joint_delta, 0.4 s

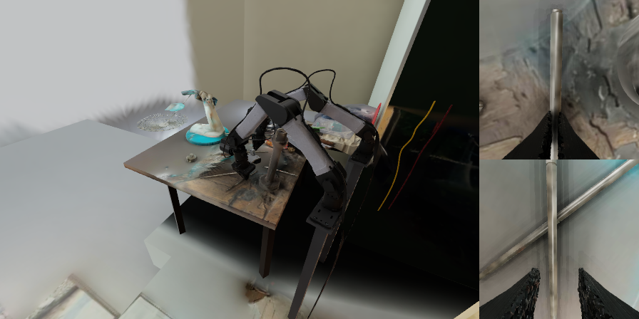R joints 16 156 127 -49 -7 -29, 528 -61 39, 16 17 -97, 71 -70 -1, 35. L joints -1 138 85 -39 14 94, 405 181 16, -3 -25 -97, -100 8 1, 7. Camera -78 815 645, 53 -64 -55, -77 -64 0

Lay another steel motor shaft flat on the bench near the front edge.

R503519490524501494501 L501495500501500501493
